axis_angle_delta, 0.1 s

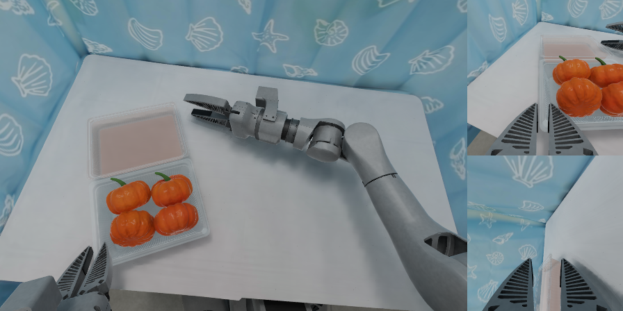R 619 159 58, 48 86 -17, 2 -20 -98, 54. L 293 370 49, 70 8 -71, 12 -99 0, 21. Camera 236 147 560, 41 -13 -90, -14 -99 7

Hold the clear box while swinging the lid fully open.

right position: -0.4 -3.0 0.3; rotation: -0.78 -0.22 -0.58 4.5; gripper: 5.4
left position: -0.7 -0.1 1.2; rotation: 0.56 -0.60 0.57 0.1; gripper: 3.6
